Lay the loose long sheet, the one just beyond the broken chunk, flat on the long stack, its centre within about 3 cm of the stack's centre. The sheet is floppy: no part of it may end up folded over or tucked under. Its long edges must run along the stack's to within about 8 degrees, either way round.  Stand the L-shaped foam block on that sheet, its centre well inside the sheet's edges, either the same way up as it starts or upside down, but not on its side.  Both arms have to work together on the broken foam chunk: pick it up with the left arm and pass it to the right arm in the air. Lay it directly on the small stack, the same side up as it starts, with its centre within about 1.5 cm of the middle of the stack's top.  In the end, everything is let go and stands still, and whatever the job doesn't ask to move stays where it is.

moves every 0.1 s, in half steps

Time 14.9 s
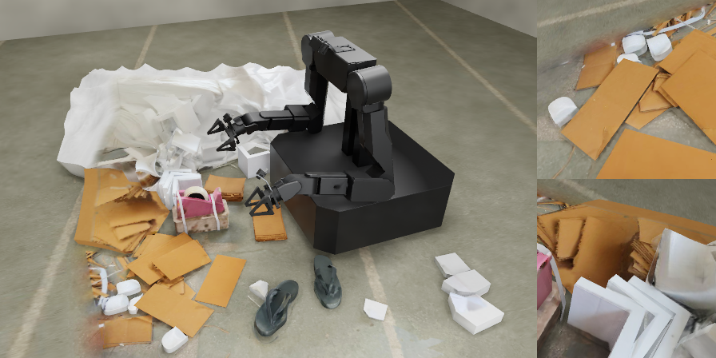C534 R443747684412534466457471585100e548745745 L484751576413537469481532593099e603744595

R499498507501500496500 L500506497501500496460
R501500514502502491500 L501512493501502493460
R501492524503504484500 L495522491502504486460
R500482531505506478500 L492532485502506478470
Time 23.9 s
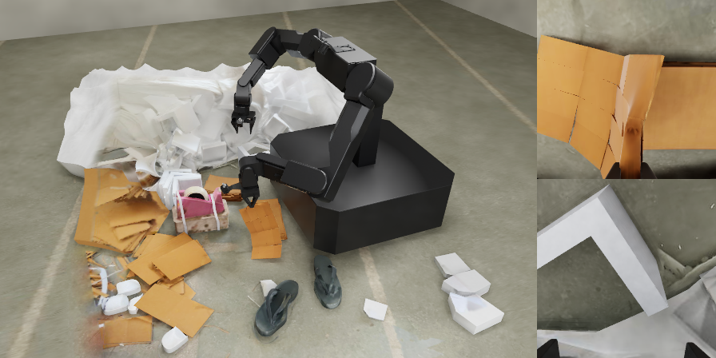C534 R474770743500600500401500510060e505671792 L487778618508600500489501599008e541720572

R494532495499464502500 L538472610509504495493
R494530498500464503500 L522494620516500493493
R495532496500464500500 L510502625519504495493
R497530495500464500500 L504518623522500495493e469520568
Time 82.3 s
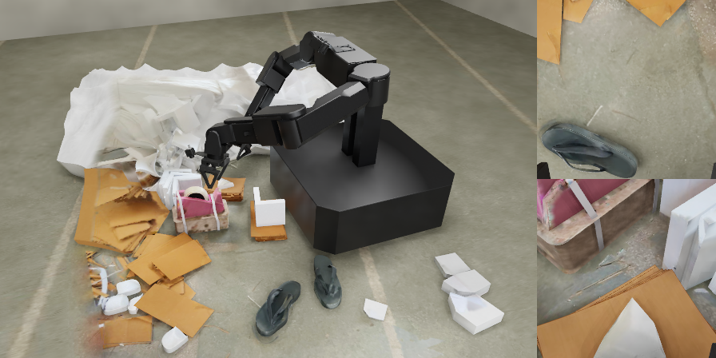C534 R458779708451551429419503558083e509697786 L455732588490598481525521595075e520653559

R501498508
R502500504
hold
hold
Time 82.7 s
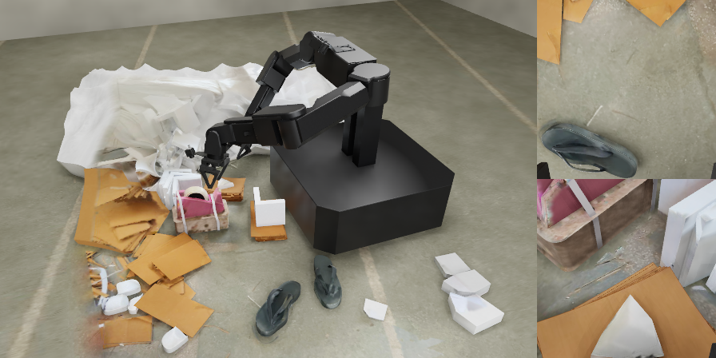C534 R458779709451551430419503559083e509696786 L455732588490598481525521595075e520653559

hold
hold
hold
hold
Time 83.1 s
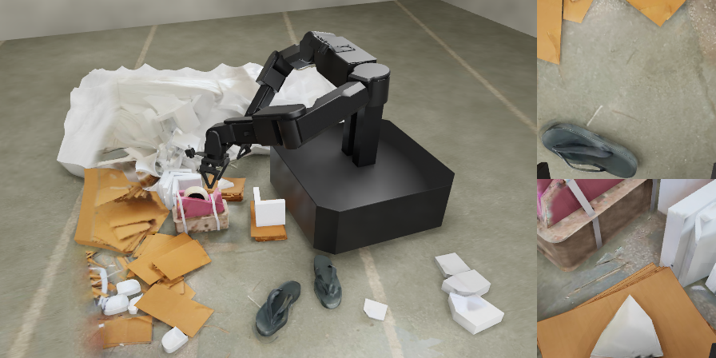C534 R458779709451551430419503559083e509696786 L455732588490598481525521595075e520653559

hold
hold
hold
hold
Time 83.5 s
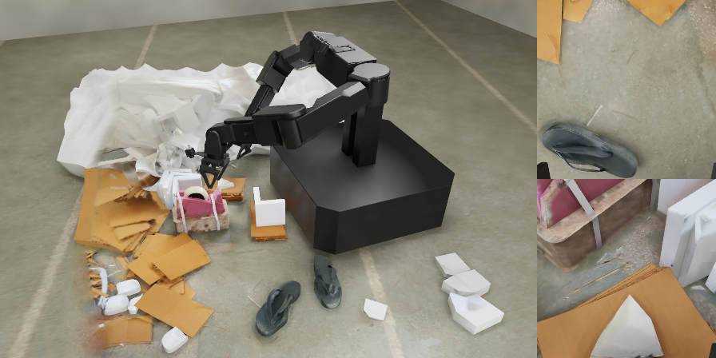C534 R458779709451551430419503559083e509696786 L455732588490598481525521595075e520653559

hold
hold
hold
hold
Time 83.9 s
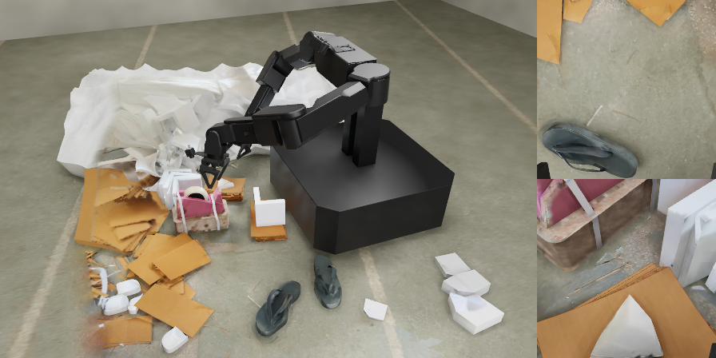C534 R458779709451551430419503559083e509696786 L455732588490598481525521595075e520653559

done
